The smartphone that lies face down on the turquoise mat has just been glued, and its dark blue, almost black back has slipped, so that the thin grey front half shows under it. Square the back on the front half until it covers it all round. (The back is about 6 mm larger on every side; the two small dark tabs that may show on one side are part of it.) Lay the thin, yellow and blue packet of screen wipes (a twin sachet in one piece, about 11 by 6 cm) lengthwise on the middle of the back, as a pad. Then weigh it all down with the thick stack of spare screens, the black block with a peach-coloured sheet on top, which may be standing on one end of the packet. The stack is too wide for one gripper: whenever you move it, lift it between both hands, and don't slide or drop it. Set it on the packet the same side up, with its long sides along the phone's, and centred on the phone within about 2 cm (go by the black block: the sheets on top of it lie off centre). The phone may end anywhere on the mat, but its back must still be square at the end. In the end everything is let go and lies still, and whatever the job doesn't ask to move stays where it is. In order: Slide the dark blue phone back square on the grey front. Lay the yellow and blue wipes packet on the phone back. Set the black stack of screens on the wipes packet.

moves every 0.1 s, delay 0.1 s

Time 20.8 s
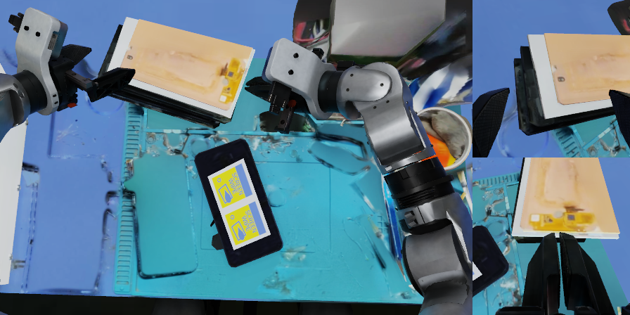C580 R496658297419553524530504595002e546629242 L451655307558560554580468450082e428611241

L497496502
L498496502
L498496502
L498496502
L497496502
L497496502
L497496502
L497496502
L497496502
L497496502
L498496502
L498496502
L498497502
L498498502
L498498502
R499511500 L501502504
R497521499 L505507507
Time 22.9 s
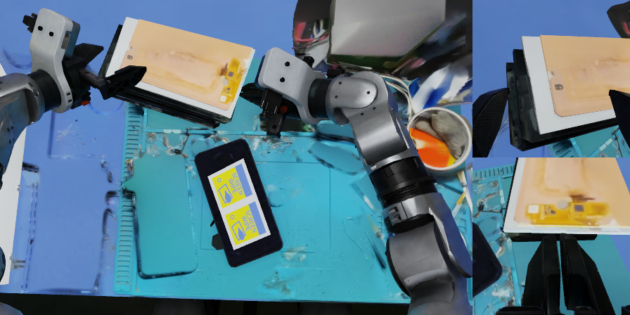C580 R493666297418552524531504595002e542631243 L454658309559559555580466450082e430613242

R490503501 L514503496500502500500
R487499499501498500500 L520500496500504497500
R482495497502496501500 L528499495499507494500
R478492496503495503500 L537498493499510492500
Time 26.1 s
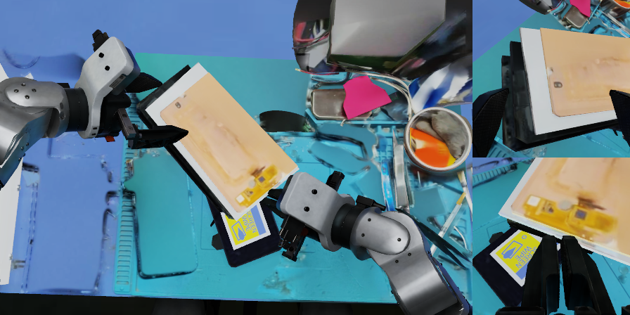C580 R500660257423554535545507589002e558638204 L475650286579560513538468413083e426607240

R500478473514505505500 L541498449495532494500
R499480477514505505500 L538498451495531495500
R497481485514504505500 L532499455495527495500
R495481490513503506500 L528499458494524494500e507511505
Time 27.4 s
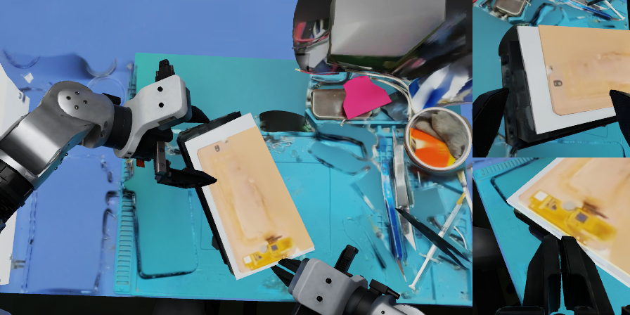C580 R503660241425552541549503587001e560629183 L485652275579561491513470406083e429609242

R493484507508503510500 L517501470490516499500
R492486506507503511500 L518506469490517500500
R492488506507503512505 L516510468489517500500
R492486508508503510505 L515506469489515498500
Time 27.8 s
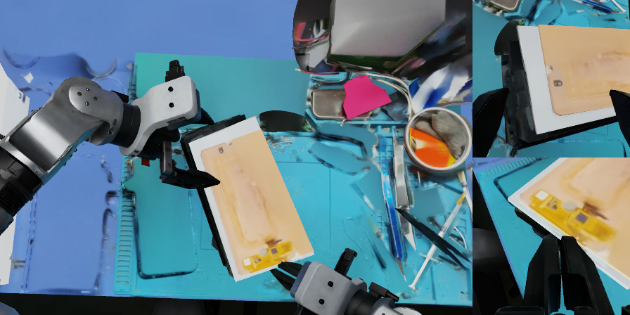C580 R502661239423549540549506587001e560629182 L486653275575565487511469405083e430609244

R493482510509503508505 L514501470490513496500
R493480511509503506505 L514497471491513495500
R494481511509504506505 L515496471491513494500
R494481511509504506505 L515496471491513494500
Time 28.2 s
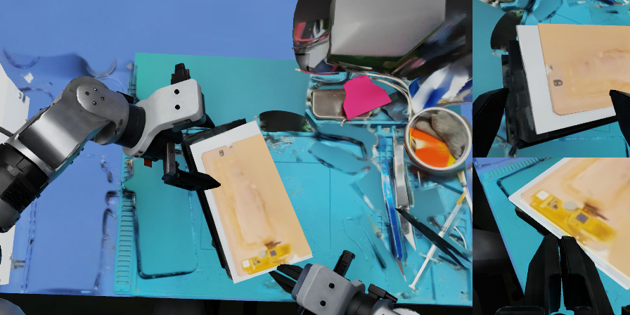C580 R502662239421547540549507587001e559629181 L486655274573567485510468406083e431610245

R494481511509504506505 L515496471491512494500
R494481511508504506505 L515496471491512494500
R494482511508504505505 L515495471491512494500
R494484512508504505505 L515498471491512494500
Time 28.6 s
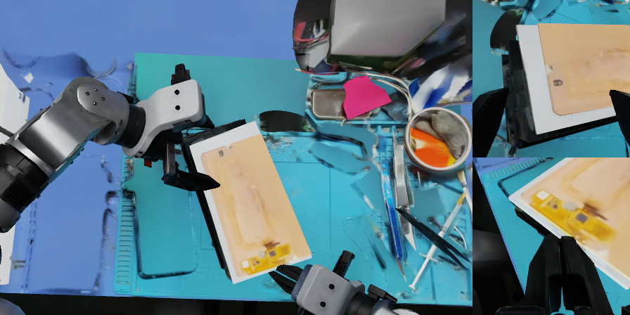C580 R502662239421546540549507587000e559628181 L486655274573567485510468406083e431610245

R495486512508504505505 L515500472491512494500
R495488512508504505506 L515502472491512494500
R496490511508504505506 L515503471490512494500
R496489511508504504506 L514503470490512494500
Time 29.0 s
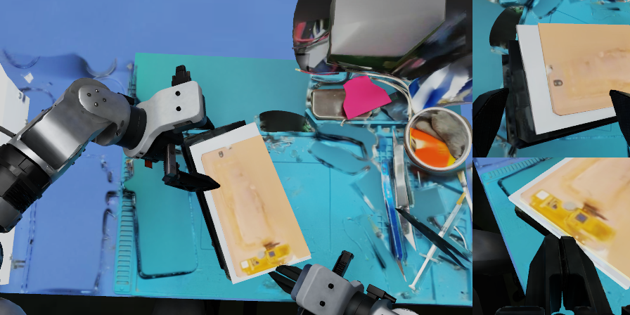C580 R502663239421546540549508587000e559629181 L486657274573567485510468406083e431610245

R497489511508504503506 L513503469490512495500
R499492507505503502506 L509502478492509496500
R500495504503502501506 L506501488495506498500
R500495504504503501506 L506501487495506498500
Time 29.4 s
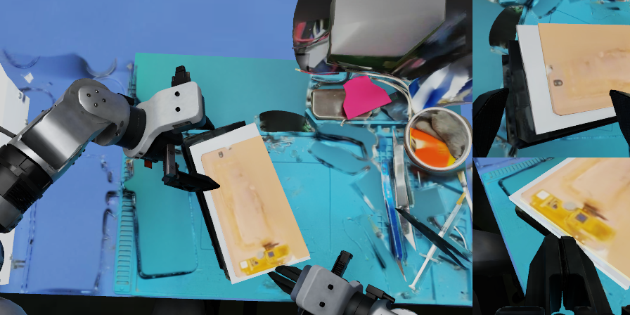C580 R501663239420545540548507587000e559629181 L486657274573567485510468406083e431610245

R500495504503503501505 L507502485495506498500
R500494505503503501505 L507502485495506498500
R499494505503503501505 L507501485495506498500
R499494505503503502505 L507502485495506498500
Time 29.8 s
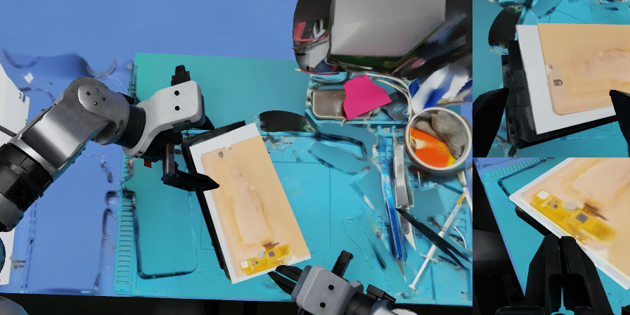C580 R502663239420545540548507587000e559629181 L486657274573566484509467406083e432610245

R499494505503503502505 L507502485495506498500
R499494505503503502505 L507501485495506498500
R499494505503503501505 L507501485495506498500
R500497501502502501506 L503500494498503499500
R501500497500500500506 L498499503500500500500
R505500495500499500505 L497498508
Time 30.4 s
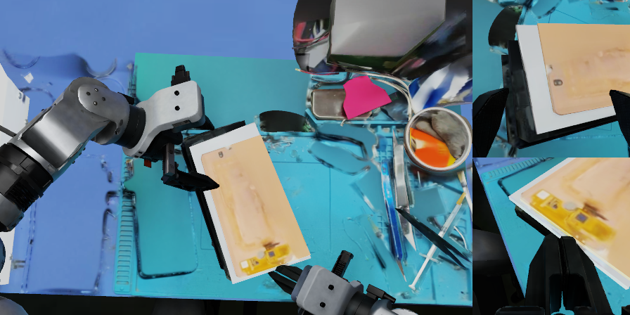C580 R502663239420545540548507588000e559628181 L486657274573566484509467406083e432610245

R508499492500497500505 L495496513
R518497492499492502505 L484492510501497500500
R528497492498487502505 L471489505502493501500
R536495498497486501500 L466485499502491500500
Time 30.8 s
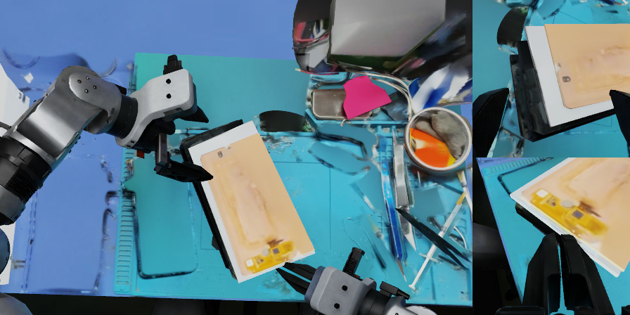C580 R507662239418545536542503591002e562626183 L482655277573566485512466407083e432610245

R537491503498487501500 L470484496501492498500
R530491504497491501500 L478486496500494498500
R524493503497494502500 L483488498500496498500
R514497499497497501500 L492492499
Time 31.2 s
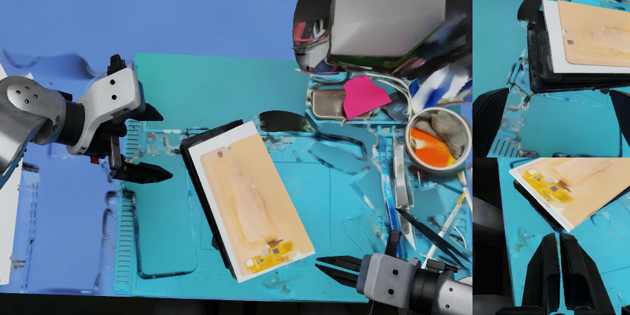C580 R518659240414545523527503596002e568622188 L470651277574567493522467408083e425606239

R508500497 L497496500
R503502495497500500500 L500498500
R502502494497501500500
R502503494497501500500
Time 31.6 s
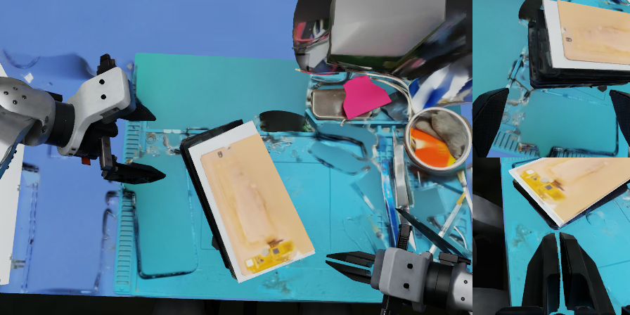C580 R520658241413544521525504597002e569622189 L469650276574567494522466409083e424605238

R502502495
R501502495
R501503495
R501503495
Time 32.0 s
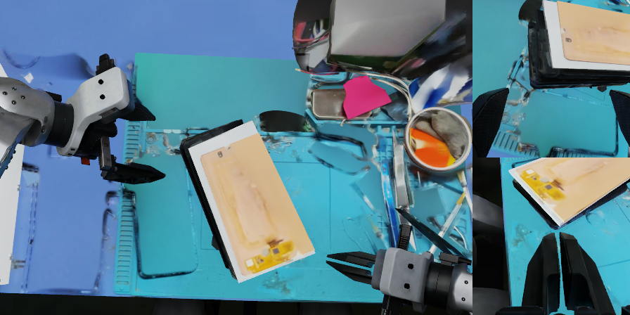C580 R520658241413544521526504597002e569622189 L469650276575566494522466408083e424605238

R501503494
R501503494
R501503494
R501503495
R501503495
R501502496
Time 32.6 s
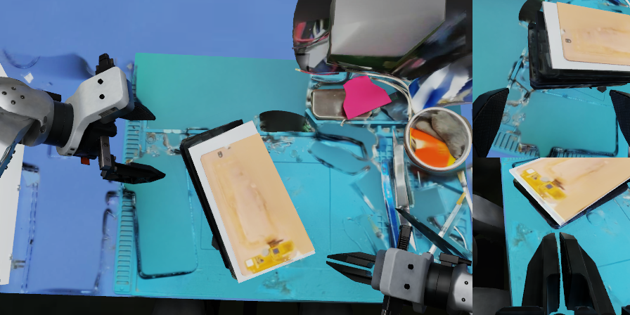C580 R520658241413544521526504597002e569621189 L469650277575566494522466408083e424605238

R501502496
R501502496
R501502496
R501502496
R501502497
R501502497
R501501497
R501501497
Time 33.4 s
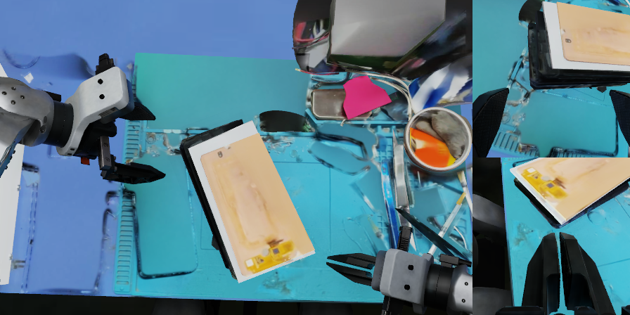C580 R520658241413544521526505596002e569621189 L469650277575566494522466408083e424605238

R501501498
hold
R501501498
R501501498
R501501498
R501501498
R501501498
R501501498
R501501498
hold
